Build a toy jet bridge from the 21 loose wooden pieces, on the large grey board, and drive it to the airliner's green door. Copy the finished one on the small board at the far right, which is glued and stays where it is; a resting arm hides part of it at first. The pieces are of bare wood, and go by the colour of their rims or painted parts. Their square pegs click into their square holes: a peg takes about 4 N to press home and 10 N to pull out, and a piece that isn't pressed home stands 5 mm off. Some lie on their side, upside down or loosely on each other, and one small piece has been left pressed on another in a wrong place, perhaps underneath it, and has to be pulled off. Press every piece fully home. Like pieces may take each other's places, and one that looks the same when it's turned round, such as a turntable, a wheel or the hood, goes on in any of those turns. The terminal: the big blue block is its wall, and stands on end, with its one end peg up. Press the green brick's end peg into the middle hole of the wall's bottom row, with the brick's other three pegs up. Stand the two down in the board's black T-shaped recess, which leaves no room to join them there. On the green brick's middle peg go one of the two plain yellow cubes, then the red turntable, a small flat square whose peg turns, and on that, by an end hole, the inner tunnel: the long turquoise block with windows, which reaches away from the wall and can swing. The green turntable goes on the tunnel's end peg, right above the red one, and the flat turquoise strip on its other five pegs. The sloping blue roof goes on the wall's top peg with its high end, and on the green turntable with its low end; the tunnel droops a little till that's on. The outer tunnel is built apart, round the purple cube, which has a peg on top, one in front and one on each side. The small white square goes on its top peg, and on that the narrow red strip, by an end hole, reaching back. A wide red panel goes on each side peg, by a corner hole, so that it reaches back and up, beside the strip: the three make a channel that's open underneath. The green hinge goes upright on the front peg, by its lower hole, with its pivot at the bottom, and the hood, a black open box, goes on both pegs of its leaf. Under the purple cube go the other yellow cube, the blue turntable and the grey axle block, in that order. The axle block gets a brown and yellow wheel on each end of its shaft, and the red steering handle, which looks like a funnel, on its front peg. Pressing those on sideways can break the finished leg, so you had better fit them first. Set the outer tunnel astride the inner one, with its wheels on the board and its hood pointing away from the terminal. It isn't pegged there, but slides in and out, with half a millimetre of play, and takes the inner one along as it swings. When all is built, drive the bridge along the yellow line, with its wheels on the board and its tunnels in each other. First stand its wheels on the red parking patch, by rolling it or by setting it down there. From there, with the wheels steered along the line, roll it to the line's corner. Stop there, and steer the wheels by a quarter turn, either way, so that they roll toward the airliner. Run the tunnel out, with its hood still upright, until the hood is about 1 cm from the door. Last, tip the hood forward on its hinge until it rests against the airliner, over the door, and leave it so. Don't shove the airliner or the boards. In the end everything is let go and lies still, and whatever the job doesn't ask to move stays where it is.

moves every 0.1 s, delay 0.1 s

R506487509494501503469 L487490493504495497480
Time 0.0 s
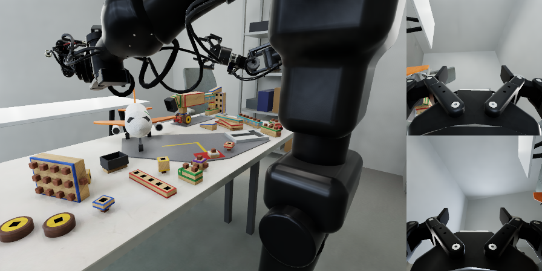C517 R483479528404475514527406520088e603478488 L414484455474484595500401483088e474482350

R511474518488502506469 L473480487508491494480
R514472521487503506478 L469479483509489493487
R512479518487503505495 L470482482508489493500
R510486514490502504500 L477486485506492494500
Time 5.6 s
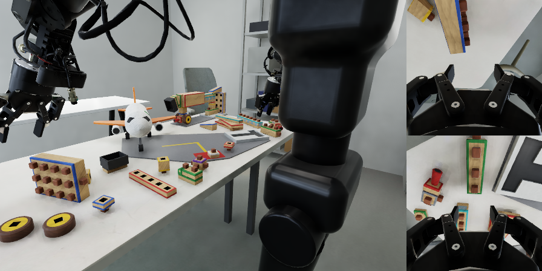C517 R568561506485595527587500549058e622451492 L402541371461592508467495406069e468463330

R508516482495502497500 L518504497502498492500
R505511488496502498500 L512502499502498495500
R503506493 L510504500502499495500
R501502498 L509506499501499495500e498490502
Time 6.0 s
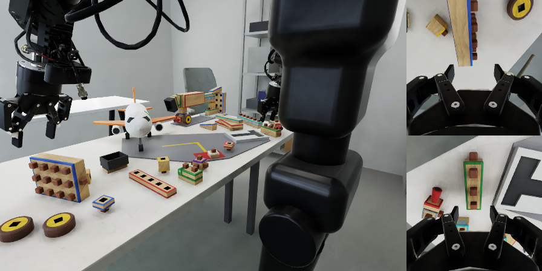C517 R570564502487596523588501547058e621452492 L408543371469595510469500405069e468460329

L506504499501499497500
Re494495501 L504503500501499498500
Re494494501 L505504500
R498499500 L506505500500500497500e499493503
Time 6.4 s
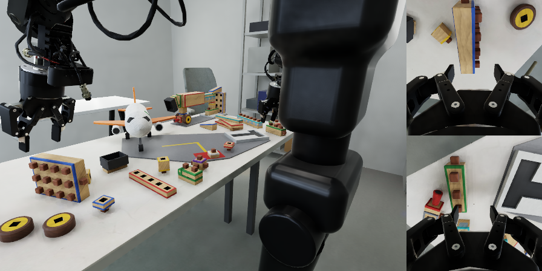C517 R570564501488597523588500547058e620451493 L410545370472595511470502405069e467458330

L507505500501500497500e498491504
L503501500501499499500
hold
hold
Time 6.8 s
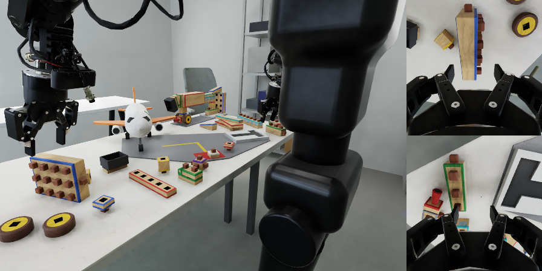C517 R570564501488597523588500547058e619451493 L412546370475596511471504404069e467456330

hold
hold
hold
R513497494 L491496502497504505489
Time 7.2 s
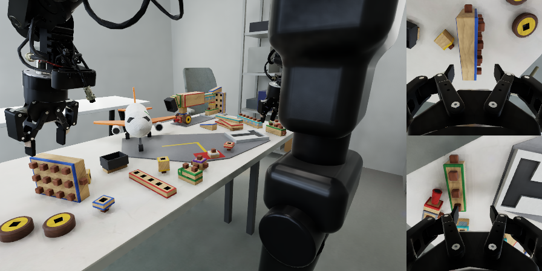C517 R570564501487596523588501547058e621450492 L411546370474596511470502405068e467456330

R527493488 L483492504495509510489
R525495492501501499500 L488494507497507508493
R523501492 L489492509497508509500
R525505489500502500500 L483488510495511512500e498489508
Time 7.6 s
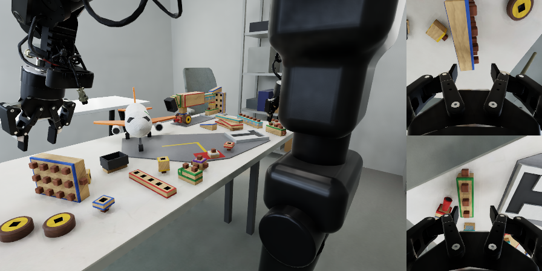C517 R577563497487596524588500547058e625448491 L405543371463593508461493408060e467455331

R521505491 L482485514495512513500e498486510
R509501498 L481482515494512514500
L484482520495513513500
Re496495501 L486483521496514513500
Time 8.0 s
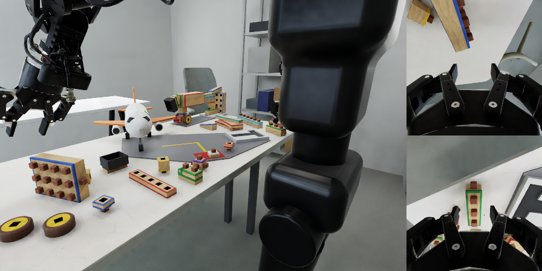C517 R582564495488597523589500545058e627447490 L396536376447584509449477417060e466451334

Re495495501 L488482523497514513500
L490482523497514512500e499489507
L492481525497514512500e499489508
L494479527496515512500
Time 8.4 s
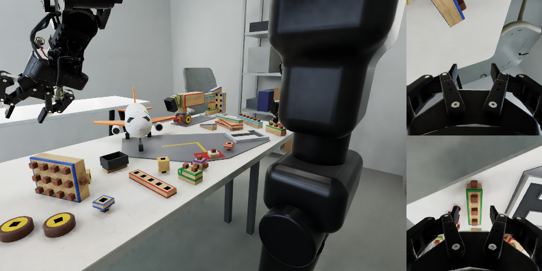C517 R582564495488596523589500545058e627446490 L390528384435574517440463429059e466449335

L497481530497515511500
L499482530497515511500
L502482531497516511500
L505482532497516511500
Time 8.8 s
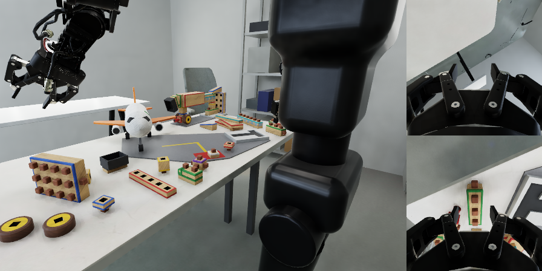C517 R583564495488596523589500545058e626446490 L388520396428563529434449445059e466446337

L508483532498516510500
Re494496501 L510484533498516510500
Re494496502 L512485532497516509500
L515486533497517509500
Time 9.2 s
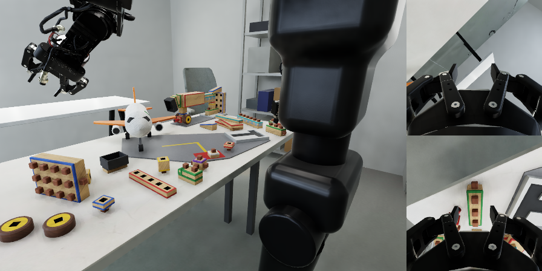C517 R583564495488596523589500545058e626446491 L391512409427554543432437463059e466445338

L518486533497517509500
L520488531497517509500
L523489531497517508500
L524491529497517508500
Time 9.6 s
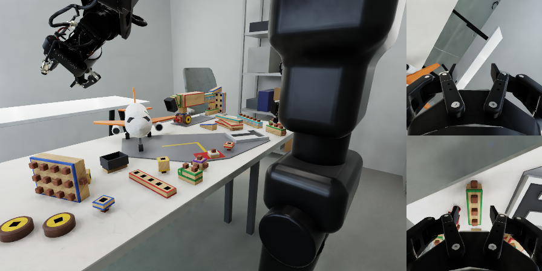C517 R583564495488596523589500545058e625445491 L398506422433546558434427482059e467443340

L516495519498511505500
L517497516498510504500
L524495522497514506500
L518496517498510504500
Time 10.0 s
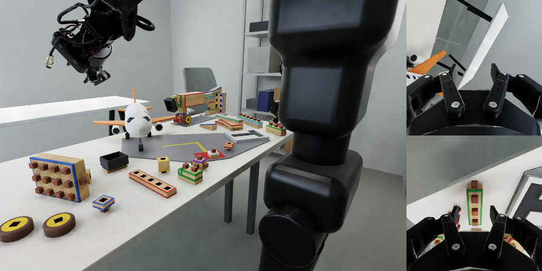C517 R583564495488596523589500545058e625445491 L406503431441543568439421496059e467442341

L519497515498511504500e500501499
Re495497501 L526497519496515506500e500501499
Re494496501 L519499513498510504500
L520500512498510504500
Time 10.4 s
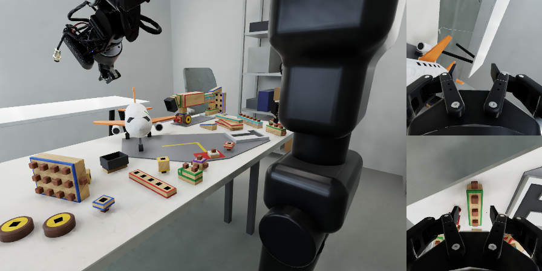C517 R583564495488596523589500545058e624445491 L413502437449542575444417508059e467441341

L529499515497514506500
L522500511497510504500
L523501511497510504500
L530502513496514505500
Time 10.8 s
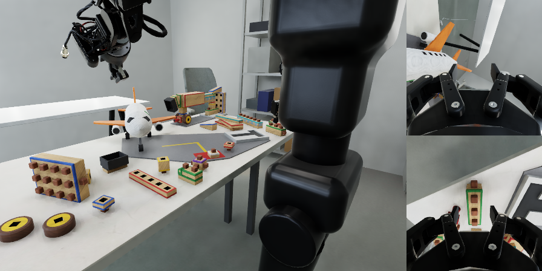C517 R583564495488596523589500545058e624444491 L422501442458541581453414519059e467440341

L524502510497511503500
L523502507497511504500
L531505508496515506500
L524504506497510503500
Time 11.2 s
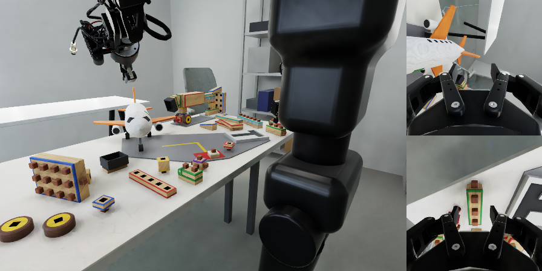C517 R583564495488596523589500545058e624444491 L434502446472543586463412532059e467438342

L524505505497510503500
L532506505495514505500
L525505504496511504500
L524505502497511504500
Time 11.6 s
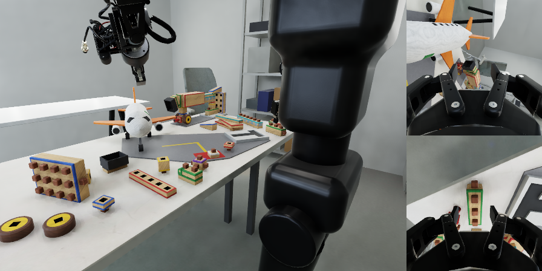C517 R583564495488596523589500545058e624444491 L444504448482546587473413541059e468437343

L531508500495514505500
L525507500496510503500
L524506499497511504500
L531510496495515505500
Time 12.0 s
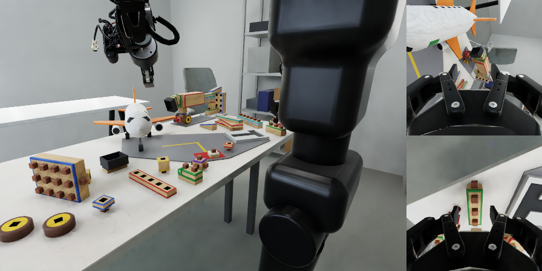C517 R583564495488596523589500545058e623444491 L455507448493550586486414549059e468436343

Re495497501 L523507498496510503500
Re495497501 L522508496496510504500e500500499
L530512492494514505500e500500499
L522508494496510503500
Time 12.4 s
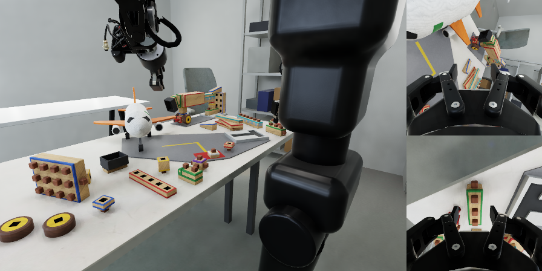C517 R582564495488596523589500545058e622444491 L467511446506556583501417556059e468435344

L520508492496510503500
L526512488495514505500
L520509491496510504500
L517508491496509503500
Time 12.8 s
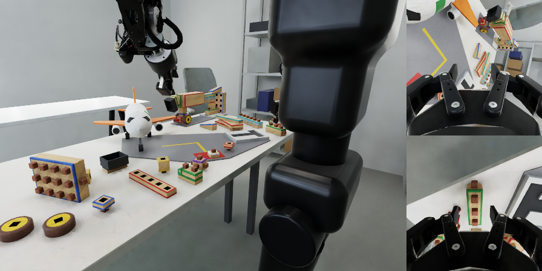C517 R583564495488596524589500545058e622444491 L475514443515561578514421559059e469434344

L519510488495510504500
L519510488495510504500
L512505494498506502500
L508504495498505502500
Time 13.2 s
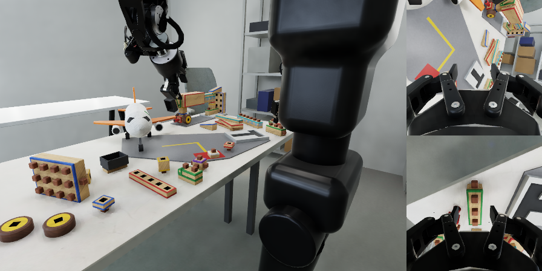C517 R583564495488596523589500545058e622443491 L482518439521566573524425561059e469433344

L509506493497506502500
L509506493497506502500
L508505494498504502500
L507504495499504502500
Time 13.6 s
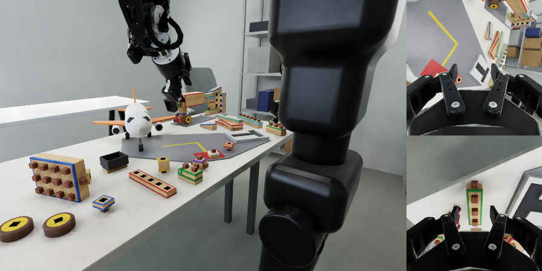C517 R583564495488596523589500545058e622443491 L485520437524568569531427562059e469432345

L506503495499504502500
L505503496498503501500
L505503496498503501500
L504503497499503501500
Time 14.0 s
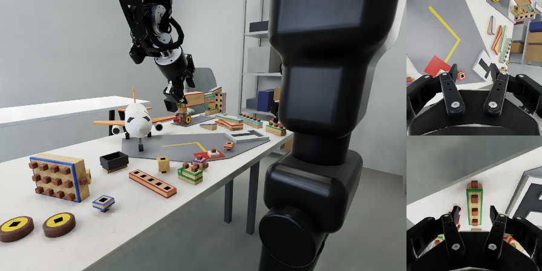C517 R583564495488596523589500545058e622443491 L487521435526570567535429561059e469432345

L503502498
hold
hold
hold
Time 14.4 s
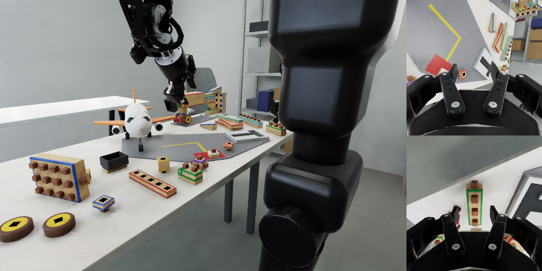C517 R583564495488596523589500545058e622444492 L487521434526570566536429561059e469431345

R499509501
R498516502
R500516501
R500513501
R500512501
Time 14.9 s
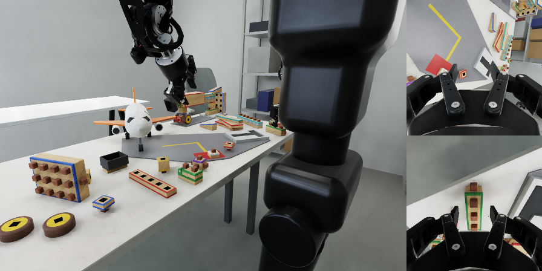C517 R582570496488596523589500545058e618447493 L488521434526570566536429561059e469431345

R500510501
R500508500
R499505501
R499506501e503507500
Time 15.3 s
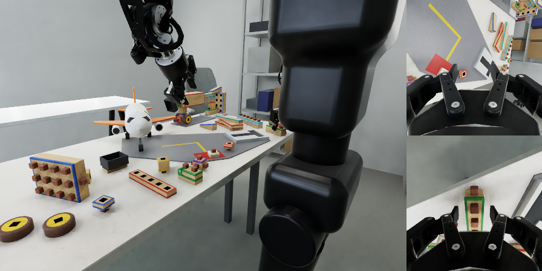C517 R582573496488597523589500545058e617450493 L488521434526570566536429561059e469432345

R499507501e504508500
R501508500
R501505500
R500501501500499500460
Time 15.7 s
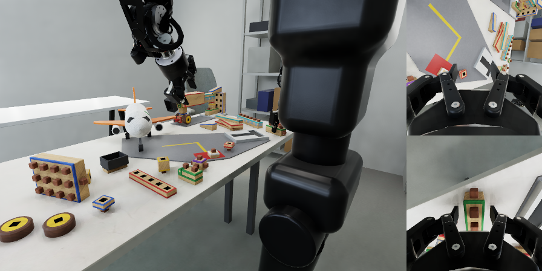C517 R582575496488597523589500545058e617452493 L488521434526570566536429561059e469432345

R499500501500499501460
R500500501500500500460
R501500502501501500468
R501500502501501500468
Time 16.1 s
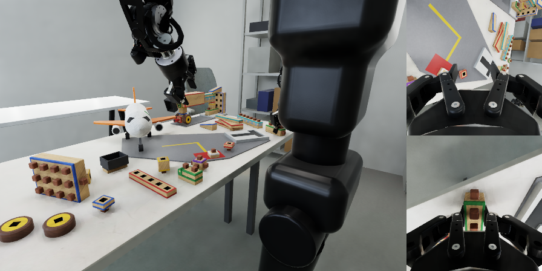C517 R582575496488596523589500545032e617452493 L488521434526570566536429561059e469432345

R500500500500500500468
hold
hold
hold
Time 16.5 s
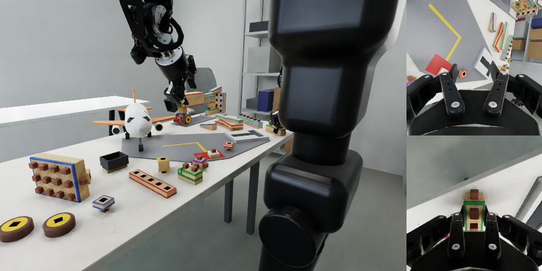C517 R582574496488596523589501546032e619450493 L488522435526571566536430561059e469432346

hold
R497485499500499501490 L502506505
R494470498500498502490 L504511510
R493473500 L505510510
R482485496500495505490 L505509510
R471492489499490508490 L504511512
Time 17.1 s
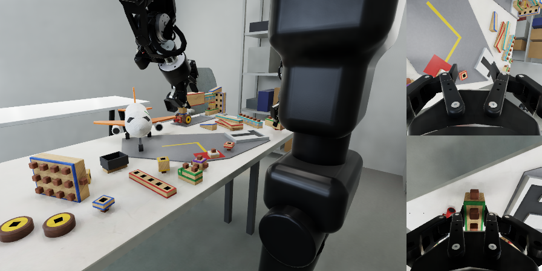C517 R578566495483596523587503549032e621447492 L489525438526571566536430561059e469435350

R471494487499490508490 L504511512
R471494486499490508490 L503506507
R467494484499489509490 L501501503
R470495485499491508490
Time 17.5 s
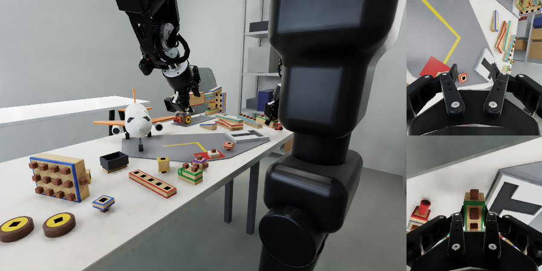C517 R565564490469593518578514562032e620447492 L491528440527571565536430561059e469437353

R471495484498490508490 L499499501
R468494482498489509490
R471494484498490507490
R472494483498490507490
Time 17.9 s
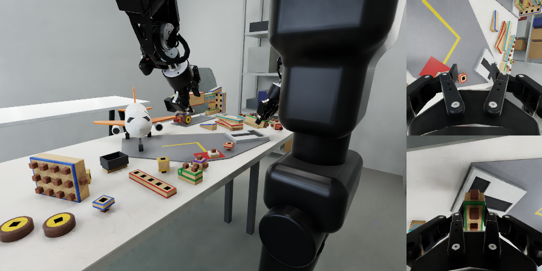C517 R553561483457590511566524571032e617448493 L491528441527571566536430561059e469437353

R469493482498489508490
R472494483498490507490
R472493482498489507490e494507501
R471492479498488508490e493507501
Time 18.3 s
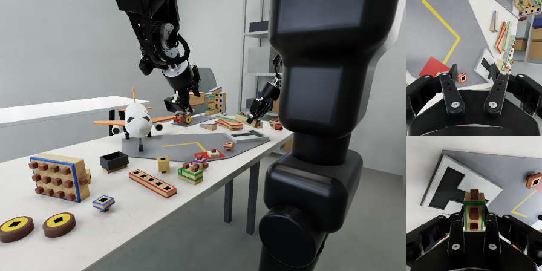C517 R541558475447585501552532580032e613450494 L491528441526571566536430561059e469437353

R474493480497490507490
R475494479497490506490
R472492478497488507490
R474492479498489507490
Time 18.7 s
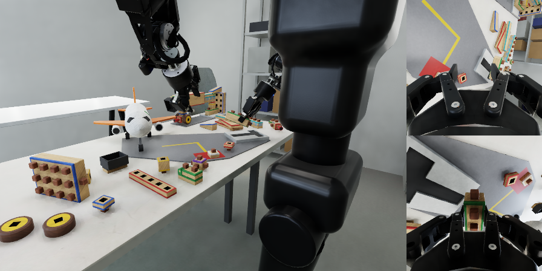C517 R529555465439578487533540585032e608452494 L491528441526571566536430561059e469437353

R475492480498489506490
R473491476497488506490
R475491479497489506490
R476492477497489506490
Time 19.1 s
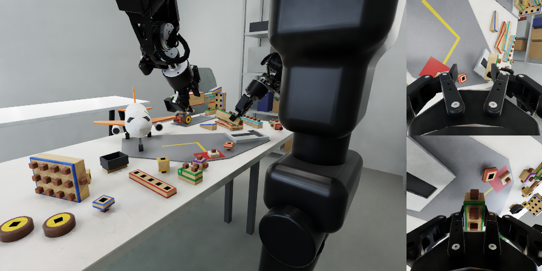C517 R521551457435573476518545587032e603454494 L491528441526571566536430561059e469437353

R475491475497488506490
R477491476497489506490e487509498
R477491477497489506490e486510497
R479492476497489505490
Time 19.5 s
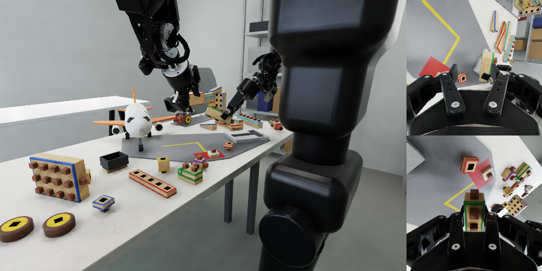C517 R511548448435566463501549587032e597456493 L491528441526571566536430561059e469437353

R481492478497489504490
R487495486498493503490
R489496489499495503490
R490496488499494502490
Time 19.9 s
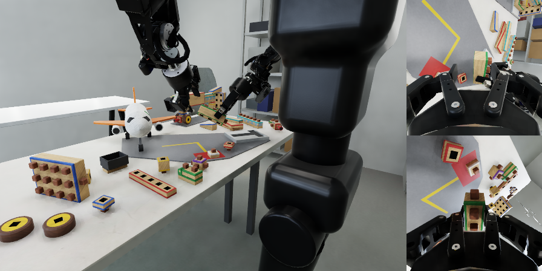C517 R506545441436562454489552585032e592458492 L491528441526571566536430561059e469437353

R491495488499494502490
R492495491499496502490
R494497492499497501490
R494497493499497501490
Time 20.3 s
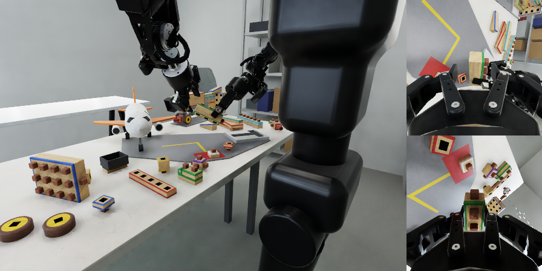C517 R503544437438560449482553583032e589459491 L491528441526571566536430561059e469437353

R494497493499497502490
R494497493499497502490
R495497493499497501490
R497498495
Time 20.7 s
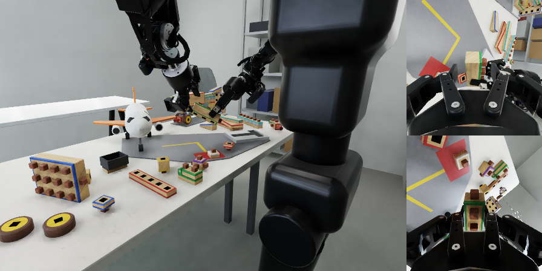C517 R501543435439558446479553582032e587460491 L491528441526571566536430561059e469437353

R498499498
hold
hold
R500499498
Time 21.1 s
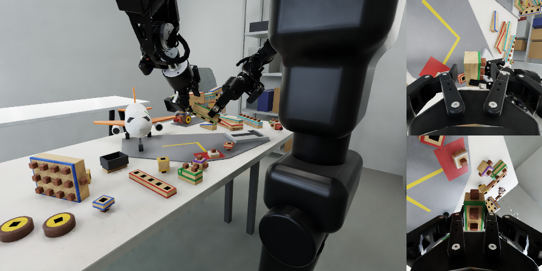C517 R501543435439558446478553582032e587460491 L490528441526571566536430561059e469438355

hold
L502505506
L504510511
L506511510
L505510507
L504508506
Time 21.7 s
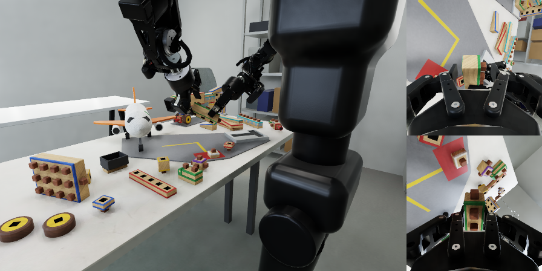C517 R501543434439558446478553582032e587460491 L492532445526570566536429561059e469440358

L503507506
L503506505
L502504503
L503504503
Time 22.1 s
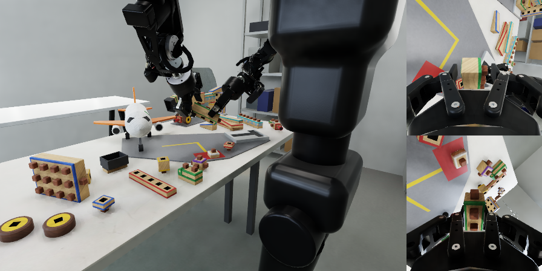C517 R501542434439558446478553582032e587460491 L492534446526571566536430561059e469442360

L502505505
L503506505
L502504502500500500460
L502502500500500500460
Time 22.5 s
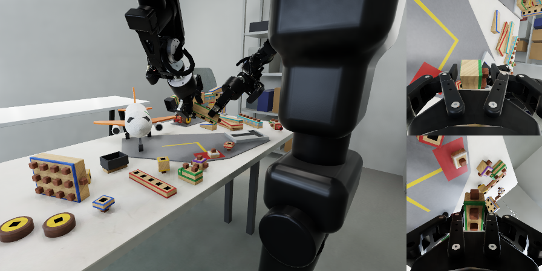C517 R501542434439558446478553582032e587460491 L493535448526570566536429561048e469443361

L501501500500500500460
L501501500500500500460
L501501500499500500460
L501501500499500500460
